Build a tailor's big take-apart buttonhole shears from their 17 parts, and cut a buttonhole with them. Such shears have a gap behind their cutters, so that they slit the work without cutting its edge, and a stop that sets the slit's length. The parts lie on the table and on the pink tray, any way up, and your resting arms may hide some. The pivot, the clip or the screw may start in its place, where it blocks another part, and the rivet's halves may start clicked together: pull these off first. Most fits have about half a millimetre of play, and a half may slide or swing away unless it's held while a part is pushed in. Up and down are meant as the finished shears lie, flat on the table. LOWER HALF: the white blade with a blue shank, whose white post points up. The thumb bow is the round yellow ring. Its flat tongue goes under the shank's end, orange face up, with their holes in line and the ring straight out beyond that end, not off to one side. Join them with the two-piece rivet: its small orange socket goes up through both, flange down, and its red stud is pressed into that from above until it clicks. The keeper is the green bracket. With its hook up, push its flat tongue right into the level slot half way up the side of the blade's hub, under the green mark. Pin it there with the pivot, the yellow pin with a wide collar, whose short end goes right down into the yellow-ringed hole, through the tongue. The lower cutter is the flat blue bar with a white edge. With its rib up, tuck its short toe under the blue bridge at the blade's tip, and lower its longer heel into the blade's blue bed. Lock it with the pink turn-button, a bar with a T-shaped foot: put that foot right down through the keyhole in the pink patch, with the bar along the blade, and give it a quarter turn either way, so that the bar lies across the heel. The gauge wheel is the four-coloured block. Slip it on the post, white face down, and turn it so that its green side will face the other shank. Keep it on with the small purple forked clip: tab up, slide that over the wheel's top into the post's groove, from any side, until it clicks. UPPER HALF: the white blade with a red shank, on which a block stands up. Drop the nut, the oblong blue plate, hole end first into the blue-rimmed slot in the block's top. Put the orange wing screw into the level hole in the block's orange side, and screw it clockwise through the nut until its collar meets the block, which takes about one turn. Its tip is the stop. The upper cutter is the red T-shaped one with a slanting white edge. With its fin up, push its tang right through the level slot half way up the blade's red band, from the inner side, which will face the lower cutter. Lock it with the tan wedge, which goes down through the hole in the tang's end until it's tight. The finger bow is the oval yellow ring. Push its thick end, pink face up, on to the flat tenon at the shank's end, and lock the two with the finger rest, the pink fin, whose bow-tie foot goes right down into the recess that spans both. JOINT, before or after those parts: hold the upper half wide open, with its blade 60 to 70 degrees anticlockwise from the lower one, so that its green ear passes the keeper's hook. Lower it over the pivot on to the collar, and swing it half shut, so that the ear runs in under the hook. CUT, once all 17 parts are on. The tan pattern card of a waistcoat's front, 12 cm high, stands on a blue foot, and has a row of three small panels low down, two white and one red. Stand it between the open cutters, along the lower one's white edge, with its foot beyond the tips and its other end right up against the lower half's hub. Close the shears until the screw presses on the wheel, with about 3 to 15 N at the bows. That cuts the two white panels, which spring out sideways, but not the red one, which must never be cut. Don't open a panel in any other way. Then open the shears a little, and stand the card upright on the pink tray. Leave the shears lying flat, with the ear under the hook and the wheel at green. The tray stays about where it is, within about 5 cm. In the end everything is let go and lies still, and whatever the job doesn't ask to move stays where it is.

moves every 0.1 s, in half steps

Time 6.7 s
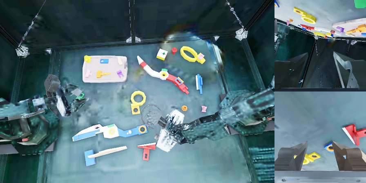C568 R523687283470592525449507414056 L448666314583537542447528580055

R505476490 L494504521495490510500
R510452481498496500500 L490508543488480519500
R534442447496490498500 L477508570479468530500
R551440411492484497500 L465506585474458538500
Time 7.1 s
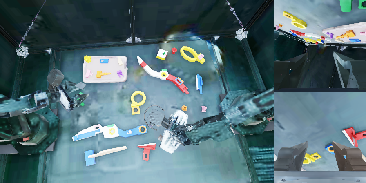C568 R528683280474593524451509413056 L446669321571552547434527570055

R569444395490478495500 L451502581468456539500
R577444397491478493500 L444494573468456539500
R584446408491478491500 L436486558464456537500
R591448415491478489500 L431482547462456534500
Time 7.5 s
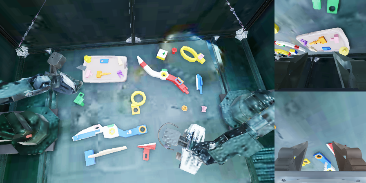C568 R542676264478596518463509407056 L435670332542577547413521544055

R597448421489476489500 L426472533459458532500
R602450428489474487500 L426464520457458530500
R609450437491474487500 L425454506455460526500
R614452443491472485500 L426448494455462524500
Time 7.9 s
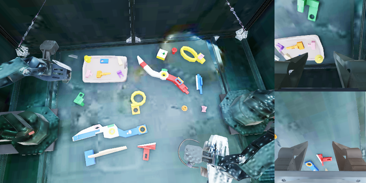C568 R560668252485598510478507403056 L422666334515594530402510517055

R617452454492470483500 L429438483454464521500
R621452462494470481500 L432432475454464519500
R619452472494470481500 L446436474460470514500
R621452478494468481500 L458444478469476509500
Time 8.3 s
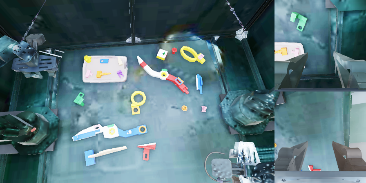C568 R580660246495600505496505400056 L411656330500600504400500496055

R600458486493472485500 L479462490483486504500
R581466492495478487500 L490478499496494500500
R547478497497488494500 L498486504
R522490498498494496500 L500488504
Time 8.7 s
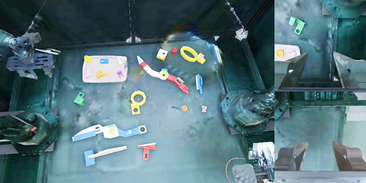C568 R592656245501600503508503400056 L410654328498600498400498493055

R508494497 L499488506
R504496496 L499488506
R502496496 L499488506
R502496496 L499488506
R502496496 L499488506
R502496496 L499488506
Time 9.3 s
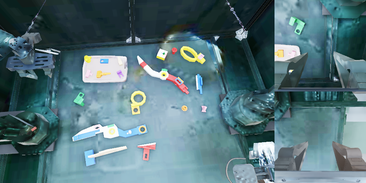C568 R593655246502600503508503400056 L410654328498600498400498493055

R502496496 L499488506
R502496496 L498490504
R500496496 L498492504
R502496496 L500492504
R502496496 L500492504
R502496496 L500492504
R502496496 L500492504
R502496496 L500492504
R500496496 L498494502
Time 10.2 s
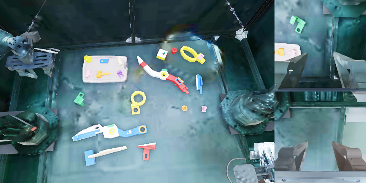C568 R593655245502600503508503400056 L410653329499600499400499492055

R498496498 L498496502
R498496498
R498496498
hold
R477508512509516511500 L517504496493524493500
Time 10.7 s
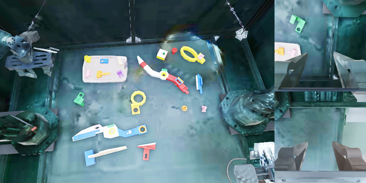C568 R593655246501600504507503400056 L410653329499600499400499494055

R453518525520532522500 L533510491487546487500
R423532546531550535500 L560522484480576476500
R403546560540558544500 L579530478475596465500
R390552573541558550500 L597536474477606453500
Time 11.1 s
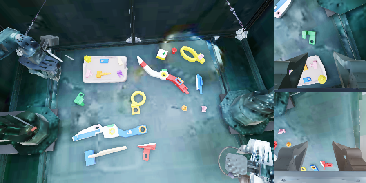C568 R580659252482596522475517405056 L419657326512598485411517541055

R385556581541556552500 L603538472479606446500
R383556580535548552500 L610538469484602438500
R383554582533540552500 L614540467489600434500
R385556583529532551500 L616542466493594429500
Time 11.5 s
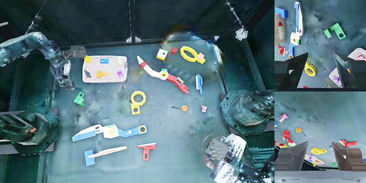C568 R559668264463580547443520421056 L437664321530588462467546582055

R387556581527526549500 L618542466498588425500
R389558579521518546500 L618542466504578422500
R391560579520512544500 L618540466508570418500
R404566573514506538500 L616544466514560419500
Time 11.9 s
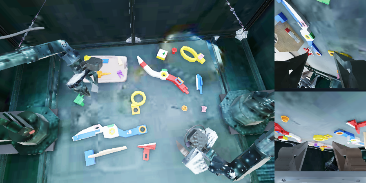C568 R539677276448561559429508430056 L456672317545571446535541584055

R417572566511502529500 L614546465518554419500
R449570545508500517500 L606552467521544428500
R477564530507498507500 L596556468523536434500
R496556518506498501500 L565556476514520457500
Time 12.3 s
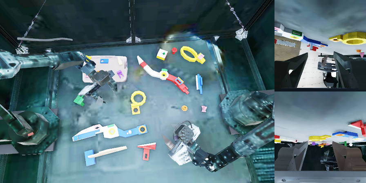C568 R530688282441554561429501430056 L473683312557557441569506572055

R505552515 L536556482504508478500
R507534515 L515550489499502492500
R509518515 L505546492
R509510515 L503526492
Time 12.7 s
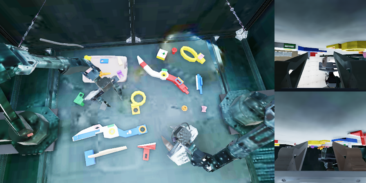C568 R529693281441553560429501429056 L476692312559554440571501570055

R509506515 L501508492
R506506517 L501498490
R509506515 L501496492
R509506515 L501496490
R509506515 L501498492
R508506517 L501496490
R508506517 L501496492
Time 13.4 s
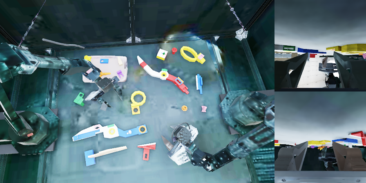C568 R530693282441553561429502429056 L476693312559554440571501571055

R505504513 L501496492
R503502508 L501496492
R502500504 L501496492
L501496490
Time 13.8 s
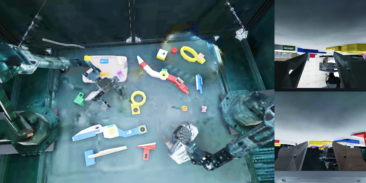C568 R530693283441553561429503430056 L476693312560554440571501571055

L501496492
L499496492
L499498490
L499498492
R500508502 L499504492
R500516500 L499512492
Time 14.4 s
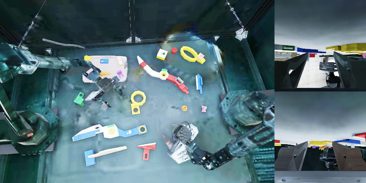C568 R530694283442553562429503430056 L476693312560553440571500571055

R498520500 L499518492
R498520498 L499522494
R498520498 L499520494
R498518496 L501518494
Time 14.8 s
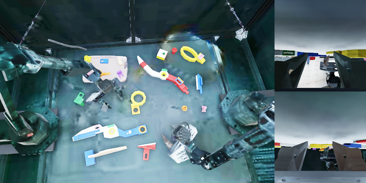C568 R531697284442553562428503430056 L476696311560553440571501571055

R496514496 L500514496
R496514496 L500512496
R498518496 L500514496
R500520496 L498516496
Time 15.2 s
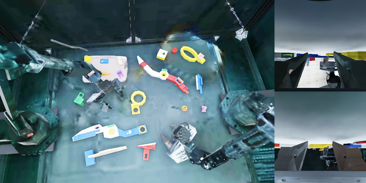C568 R530698284441551562428502430056 L477698311561552440571499571055

R501518494 L496516496
R502518496 L495514493
R503518494 L495514493
R501516494 L494514495
R503516494 L492514495
R502518496499498494500 L492514495
R503518494 L492514495
R503518494 L492514495
R503516494499498494500 L492514495
R505518494499500494500 L492514495
R505518494499500494500 L492514495
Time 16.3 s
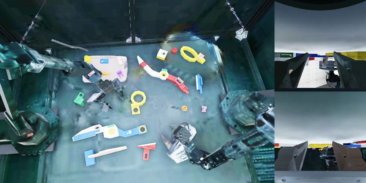C568 R530698284440550562428501430055 L477698311561551440571499571055

R503518494499498494500 L492514495
R503516494497498494500 L492514495
R503518494497498494500 L492514495
R505518494499498494500 L492514495
R504518496499498494500 L492514495
R505518494499498494500 L492514495
R502496496498500496500 L496500498502500502500
R502476498500500500500 L500484502500500500500
R509458507490518499500 L498486500
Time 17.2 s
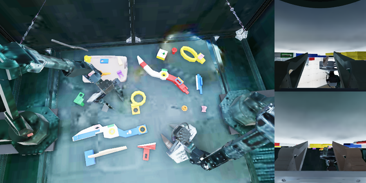C568 R531697284442551563427503431055 L477698311561552440571500571055

R517446514480536498500 L500486500
R529448527464564496500 L500488500
R537458534452584497500 L500488500
R544468539442596500500 L502488500
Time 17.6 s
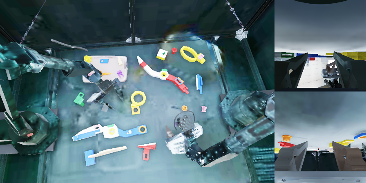C568 R536691289466563570409496459055 L477698311560552439571500570055

R546474537437600504500 L502488500
R550480539435602509488 L500488500
R550480539432604515488 L500488500
R548486539433600521492 L500488498
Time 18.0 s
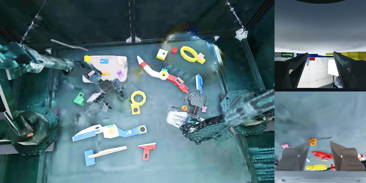C568 R548688299506588547406489532045 L477698311560552439571500570055

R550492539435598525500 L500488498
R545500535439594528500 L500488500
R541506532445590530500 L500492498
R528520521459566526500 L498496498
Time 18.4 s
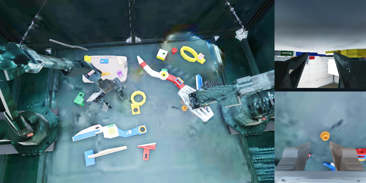C568 R557689306507599510441497580044 L477696312561552440571499570055

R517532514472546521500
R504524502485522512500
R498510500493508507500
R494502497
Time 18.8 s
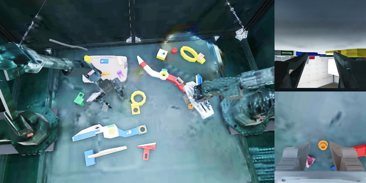C568 R559693307502600500454501589044 L477696312561552440571499570055

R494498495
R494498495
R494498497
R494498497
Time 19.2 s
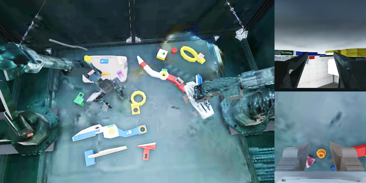C568 R558693307502600500454501589044 L477696312561552440571499570055

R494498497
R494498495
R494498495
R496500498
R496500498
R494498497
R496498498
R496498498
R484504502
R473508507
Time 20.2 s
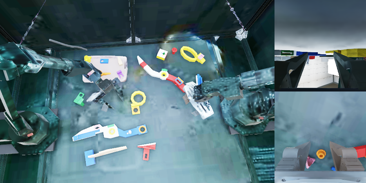C568 R558693307502600500454501589044 L477696311561552440571499570055

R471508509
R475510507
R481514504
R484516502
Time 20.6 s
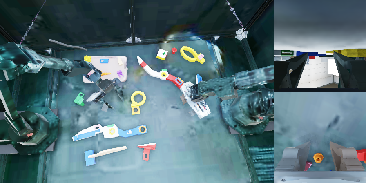C568 R556696308502600500454501589044 L477696311561552440571499570055

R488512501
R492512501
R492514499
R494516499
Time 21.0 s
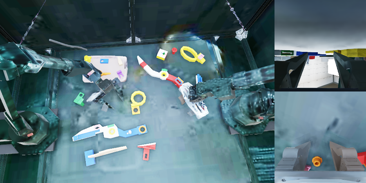C568 R555698308500600500454500589044 L477696311561552440571499570055

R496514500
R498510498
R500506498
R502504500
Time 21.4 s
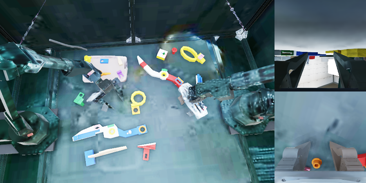C568 R555699308500600500454500589044 L477696311561552440571499570055

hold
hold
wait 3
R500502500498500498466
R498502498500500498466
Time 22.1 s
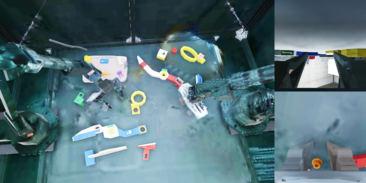C568 R555699308501600499453501588023 L477696311561552440571499570055

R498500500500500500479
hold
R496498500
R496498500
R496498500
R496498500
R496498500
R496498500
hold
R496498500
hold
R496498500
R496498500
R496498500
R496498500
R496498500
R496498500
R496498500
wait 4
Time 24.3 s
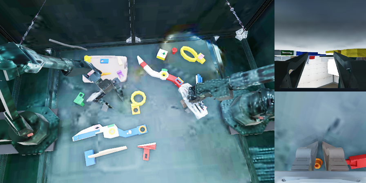C568 R555699308501600499453501588010 L477696312561552440571499571055

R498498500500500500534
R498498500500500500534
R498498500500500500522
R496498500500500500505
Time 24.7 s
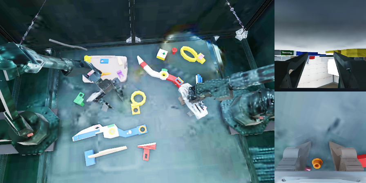C568 R555699308501600499453501588043 L477696312561552440571499571055

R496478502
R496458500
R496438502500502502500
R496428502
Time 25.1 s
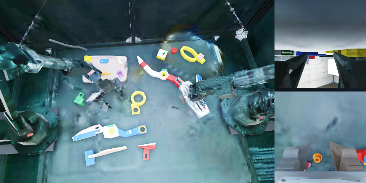C568 R555693308502600499453502588043 L477696312561552440571499571055

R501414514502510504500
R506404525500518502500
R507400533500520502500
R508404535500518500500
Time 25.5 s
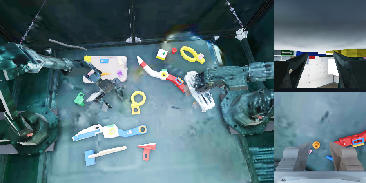C568 R556678312502600499461501592043 L477696312561552440571499571055

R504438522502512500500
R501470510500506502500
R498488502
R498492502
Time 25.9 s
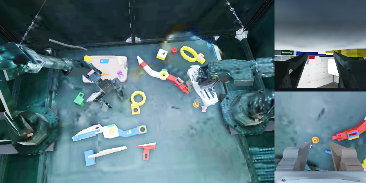C568 R557673314502600499465501594043 L477696312561552440571499571055

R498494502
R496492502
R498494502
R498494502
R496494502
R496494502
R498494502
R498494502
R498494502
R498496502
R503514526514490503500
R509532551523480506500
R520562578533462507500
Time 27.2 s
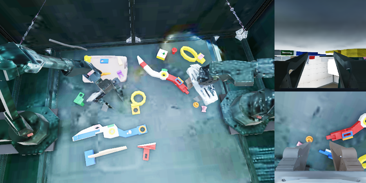C568 R557676319498600508457492590043 L477696312561552440571499571055

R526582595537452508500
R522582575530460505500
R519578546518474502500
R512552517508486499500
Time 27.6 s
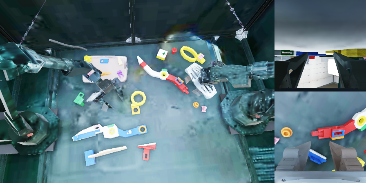C568 R559688331490597522440477577043 L477696312561552440571499571055

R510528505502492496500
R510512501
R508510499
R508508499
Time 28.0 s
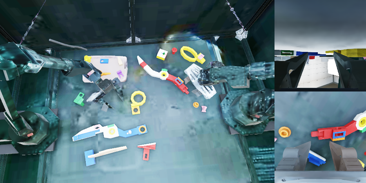C568 R560689331490597522439477575043 L477696312561552440571499571055

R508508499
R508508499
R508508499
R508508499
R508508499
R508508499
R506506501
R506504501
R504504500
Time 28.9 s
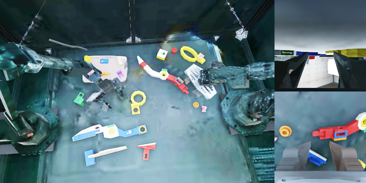C568 R560690331491597522438478575043 L477696312561552440571499571055

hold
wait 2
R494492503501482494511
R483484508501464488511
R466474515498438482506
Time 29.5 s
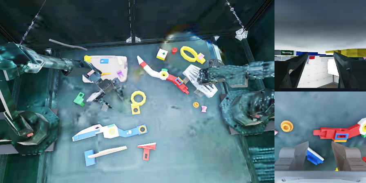C568 R560689331494598520424482563053 L477696312561552440571499571055

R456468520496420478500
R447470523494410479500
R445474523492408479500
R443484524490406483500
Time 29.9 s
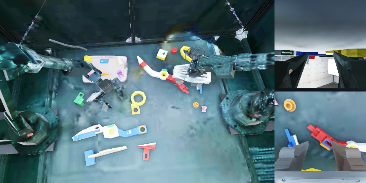C568 R554686334499599514402497517053 L477696312561552440571499571055

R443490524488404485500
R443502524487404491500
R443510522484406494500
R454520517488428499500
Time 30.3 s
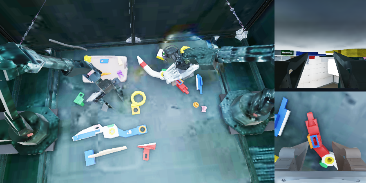C568 R546689338504600503414505449053 L477696312561552440571499571055

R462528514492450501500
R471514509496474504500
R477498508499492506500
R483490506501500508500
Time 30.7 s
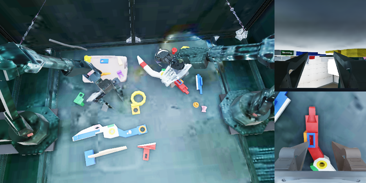C568 R544693339505600499424504435053 L477696312561552440571499571055

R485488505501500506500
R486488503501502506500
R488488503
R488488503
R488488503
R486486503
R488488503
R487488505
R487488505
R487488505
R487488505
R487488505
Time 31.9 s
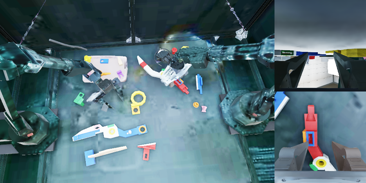C568 R543693339504600500424503435053 L477696312561552440571499571055

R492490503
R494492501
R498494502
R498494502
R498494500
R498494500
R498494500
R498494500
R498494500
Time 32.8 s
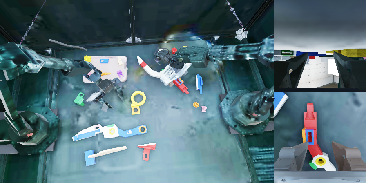C568 R543692339503600500424502435053 L477696312561552440571499571055

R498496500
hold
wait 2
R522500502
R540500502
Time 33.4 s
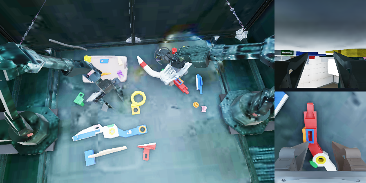C568 R543691340501600501423501436053 L477696312561552440571499571055

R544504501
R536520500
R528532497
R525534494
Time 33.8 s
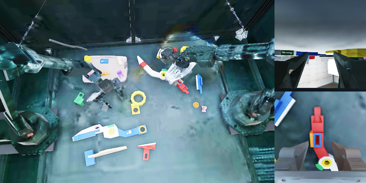C568 R547693341500600501423501436053 L477696312561552440571499571055

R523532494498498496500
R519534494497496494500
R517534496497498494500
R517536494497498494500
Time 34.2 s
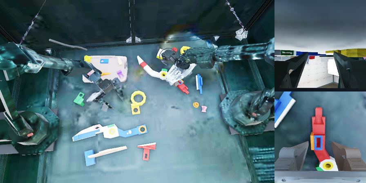C568 R548695341500600501423501436053 L477696312561552440571499571055

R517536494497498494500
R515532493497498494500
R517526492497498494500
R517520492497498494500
